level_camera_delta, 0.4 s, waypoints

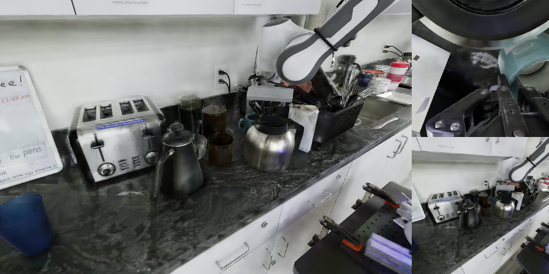R 225 336 715, 9 98 20, -94 2 33, 10. Camera 583, -1 50 87, 100 3 0

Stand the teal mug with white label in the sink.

R503371486499488502491
